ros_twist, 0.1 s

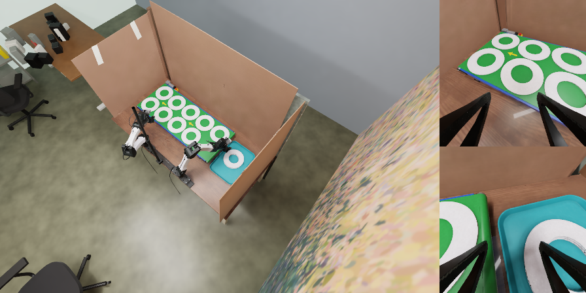R 521 -395 87, 73 -19 -65, -25 -97 0, 80. L 208 355 213, 75 37 -54, 44 -90 0, 72. Camera -278 -984 2001, 34 30 -89, 66 -75 0

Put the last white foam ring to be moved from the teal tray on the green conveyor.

right_twist: {linear: {x: -0.064, y: -0.126, z: -0.026}, angular: {x: 0.01, y: -0.02, z: -0.25}}
right_gripper: {position: 0.080}
left_twist: {linear: {x: 0.000, y: 0.000, z: 0.000}, angular: {x: 0.00, y: 0.00, z: 0.00}}
left_gripper: {position: 0.072}
